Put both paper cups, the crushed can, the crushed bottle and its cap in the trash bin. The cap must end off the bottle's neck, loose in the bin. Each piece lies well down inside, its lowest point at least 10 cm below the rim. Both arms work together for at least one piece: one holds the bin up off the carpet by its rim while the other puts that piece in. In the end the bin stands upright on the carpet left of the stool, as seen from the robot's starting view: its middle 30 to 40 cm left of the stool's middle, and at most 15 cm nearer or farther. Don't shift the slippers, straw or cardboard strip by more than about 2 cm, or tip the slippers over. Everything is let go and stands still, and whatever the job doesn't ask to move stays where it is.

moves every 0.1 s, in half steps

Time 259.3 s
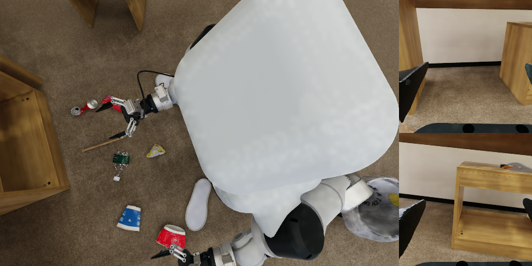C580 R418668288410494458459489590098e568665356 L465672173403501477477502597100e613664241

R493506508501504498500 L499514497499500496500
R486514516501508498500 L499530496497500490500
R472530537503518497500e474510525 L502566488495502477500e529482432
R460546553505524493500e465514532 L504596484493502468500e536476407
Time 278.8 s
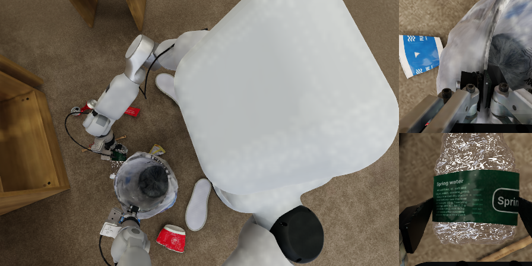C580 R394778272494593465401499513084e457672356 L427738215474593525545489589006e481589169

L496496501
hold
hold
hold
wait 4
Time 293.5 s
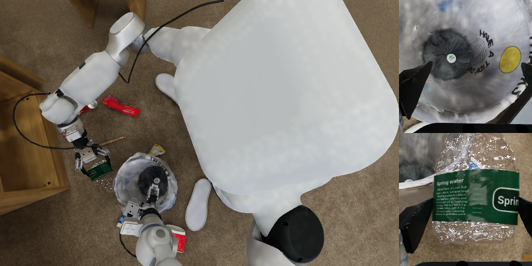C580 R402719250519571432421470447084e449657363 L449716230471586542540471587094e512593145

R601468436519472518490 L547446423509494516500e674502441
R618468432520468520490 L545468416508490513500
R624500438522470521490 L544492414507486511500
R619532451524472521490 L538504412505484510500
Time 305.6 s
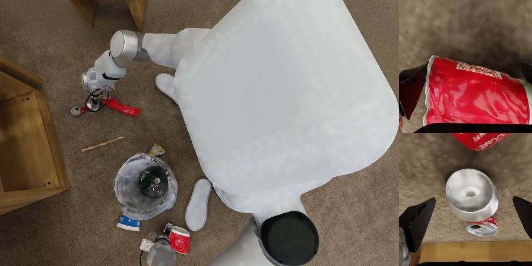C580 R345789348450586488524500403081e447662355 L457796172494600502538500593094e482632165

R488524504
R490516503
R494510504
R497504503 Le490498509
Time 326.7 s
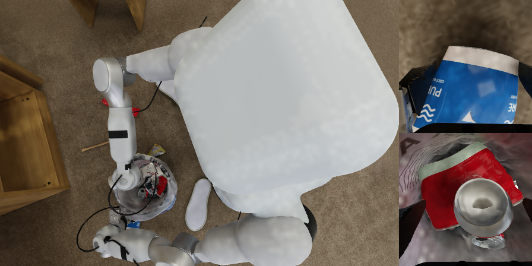C580 R445763242512599490545486412098e434656331 L413791201502599517600498496084e490671188

R490416509499498502500 L505414504
R485388501494496504500 L504426508
R487374495492496504500 L500448511
R487366495490496505500 L503476510
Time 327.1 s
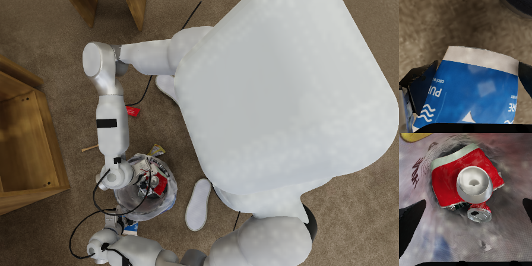C580 R443741243512599488547484413098e431647338 L414778202502598517600499495084e497670178

R486366497487498506500 L501494503
R495368509488500504500 L501500503
R502370518487500502500
R521392548492508499500e507430575
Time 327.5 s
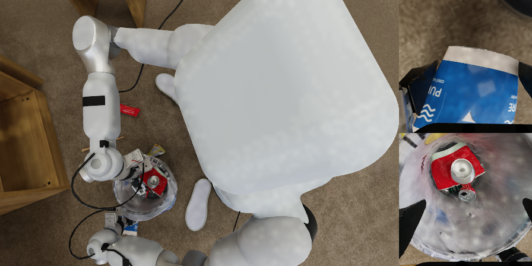C580 R444716245511597480546477414098e430636348 L414778202502598518600499495084e497670177

R536414577497516497500e521432590 Le496490494
R529460596508522496500 Le494490494
R514494598515526499500 L500500494
R494518564513520500500
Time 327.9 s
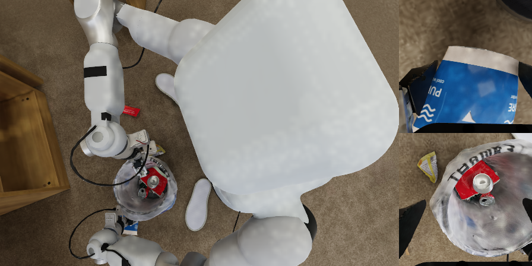C580 R448709262510598484532482407098e434627362 L415778202502598518600499495084e496669177

R481528529508512503500e501480509
R483524513505508504500e495476496
R487512508503504503500
R493504502
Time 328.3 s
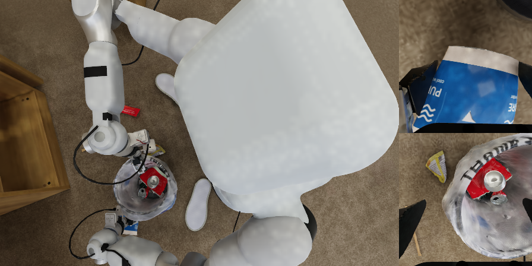C580 R446712265508599486527485405098e434625362 L414778202502598518600499495084e497669176

R496502501
hold
hold
R491506501502502501475
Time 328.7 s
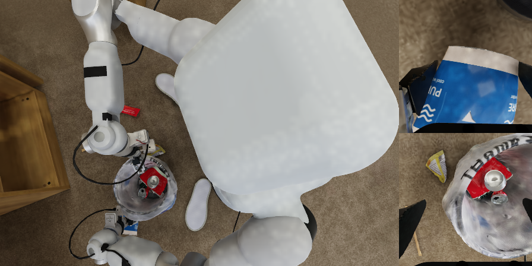C580 R445713265508599486527485405095e434625362 L414778202502598518600499495084e497669176

R485512501501504503475
R468530501504508506481
R458544504507512505495e490496481
R466568500505510504500e487506476
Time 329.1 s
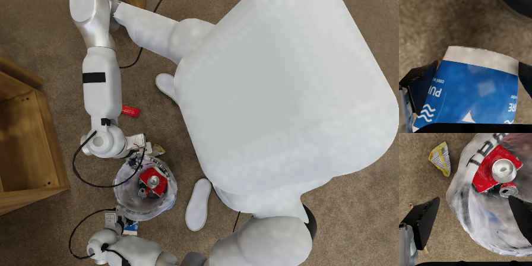C580 R439719265503599488522488403073e433626359 L414778202502598518600499495084e497669176

R471586498505508504500
R494588500
R503578499
R504554499
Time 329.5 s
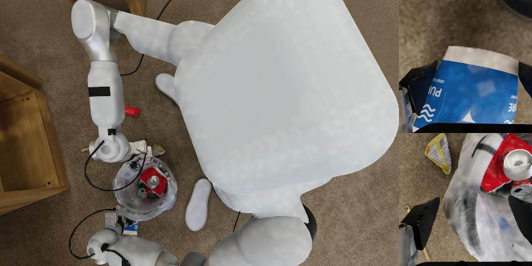C580 R436734264502599490520490402073e432630355 L414778202502598518600499495084e497669176

R504536499
R503520499
R502514501
R502508501
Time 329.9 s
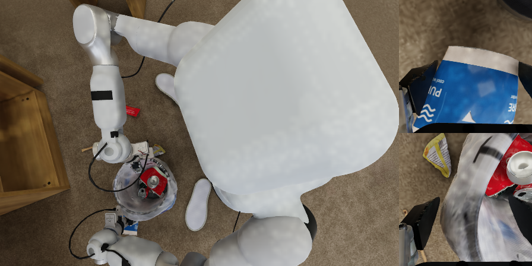C580 R436739264502599490519490402073e432633354 L414778202502598518600499495084e497669176

R502504501
hold
hold
R500502500500500500460
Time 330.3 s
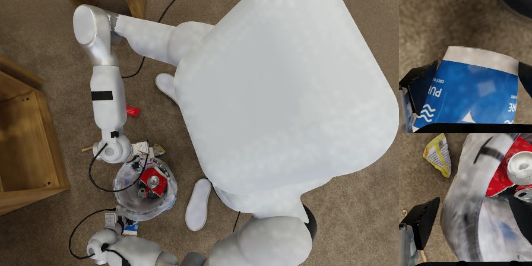C580 R436739264502599490519490402068e432633354 L414778202502598518600499495084e497669176

R500502500500500500460
R500500500500500500460
R500500500500500500460
R500500500500500500468
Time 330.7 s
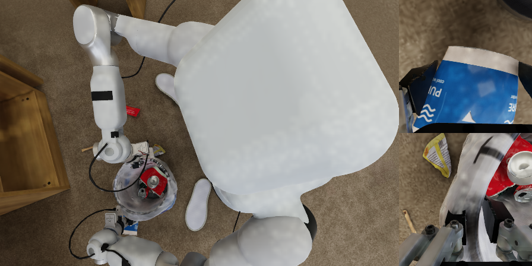C580 R436739264502599490519490402011e432633354 L414778202502598518600499495084e497669176

R500500500500500500484
R502500501500500500495
hold
hold
R502486501
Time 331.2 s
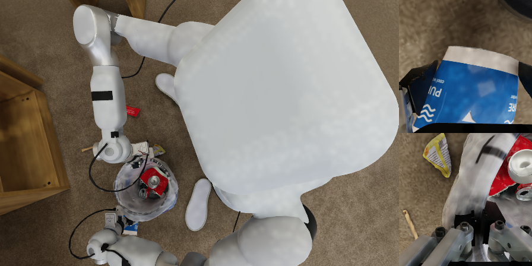C580 R437739264502600491519490402005e432632354 L414778202502598518600499495084e497669176

R502474501
R499444497
R494420494
R491430490
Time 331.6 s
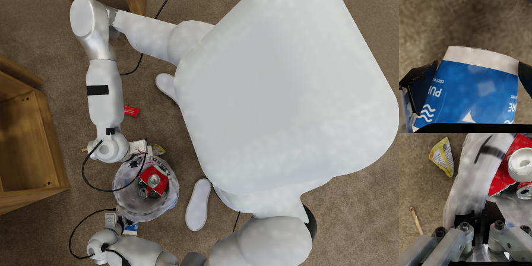C580 R437729265503600491519491402005e431629355 L414778202502598518600499495084e497669176

R493450491
R497474497
R498488495
R499494497
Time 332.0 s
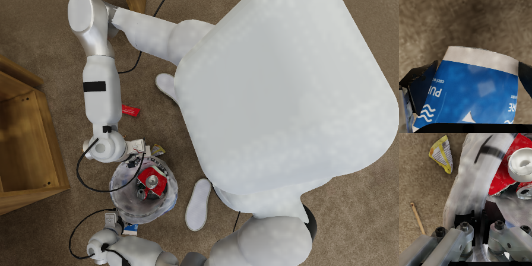C580 R437725264502600491519491402005e431627356 L414778202502598518600499495084e497669176

R499494497
R497494497
R497494497
R497494497
R497494497
R497494497
R499496497
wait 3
L494488498502500501490
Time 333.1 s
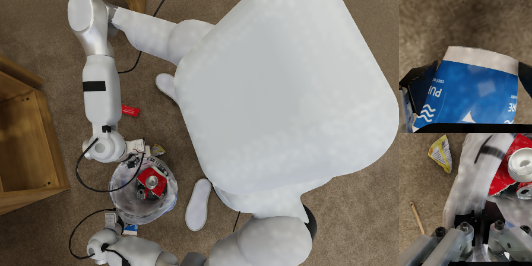C580 R437724264502600490519490402005e431627356 L414778202502598518600499495084e497669176

L489476496503500503490
L476444489506498506490
L471418487509496510490
L462390487510496514490
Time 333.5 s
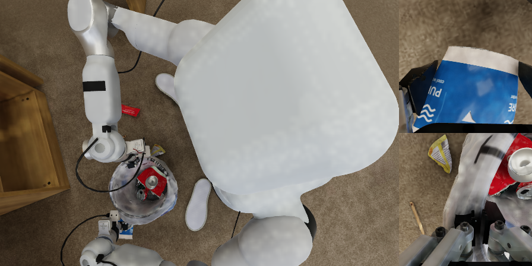C580 R437724264502600490519490402005e431626356 L410766199496597523600504497084e499666170

L467376492512498515490
L473366503514498514490
L480364508514498514490
L492366516514500514490e529458449
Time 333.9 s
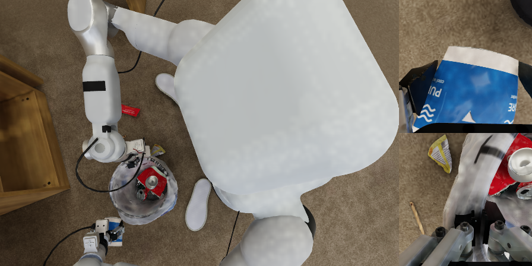C580 R437724264502600490519490402005e431626356 L406739200487594532599513500084e505660161

L500366523512500513490e526454450
L514374533512502508490
L525380549514506507490
L538390560513506505490
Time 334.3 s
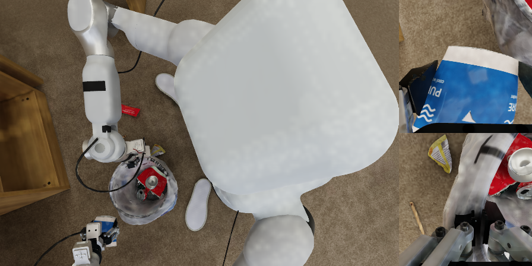C580 R437724264502600490519490402005e431626356 L410714207483589541598518501084e510653153

L549400571515506501490e519464471
L563418586516510497490e514462473
L572436583512512491490
L584456592513512488490
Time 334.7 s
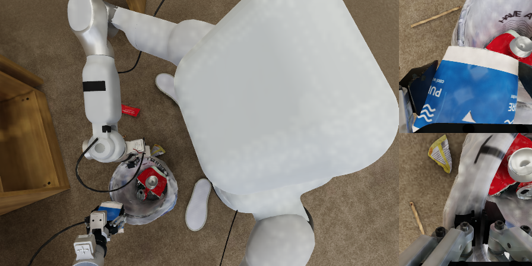C580 R437724264502600490519490402005e431626356 L423698224489585552599514498084e514648148

L588466593514512486490
L595502585514512479490e505490493
L594530582513512477490e501492496
L575578557506506472490
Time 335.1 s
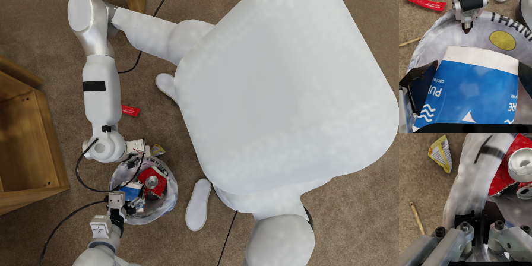C580 R437724264502600490519490402005e431626356 L441700241505580560600500491084e514648148

L556604546503502469490
L524620521498496470490
L498620499492494474490e456512529
L487596489490494480490e456496522
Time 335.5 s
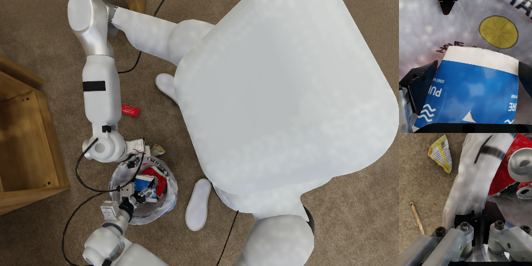C580 R437724264502600490519490402005e431626356 L446720245519578559598482493084e509653153

L488574487490496486490
L487552493494498492490
L491544495494498492490
L495536496494500492490e473488511
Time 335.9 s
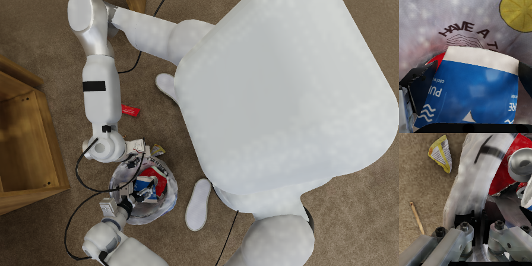C580 R437724264502600490519490402005e431626356 L443733244524580555596473496084e503654157

L497532497496500494490e474484508
L496522494
L499514497
L497506501
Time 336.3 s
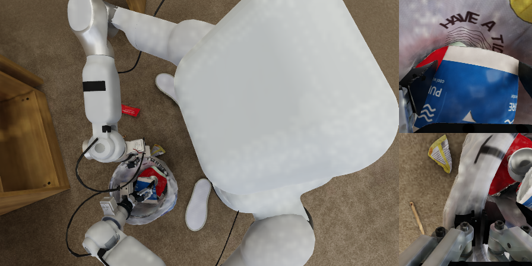C580 R437724264502600490519490402005e431626356 L443736243525580554596472497084e500652158

L499504504e490492503
Le491492501
hold
hold
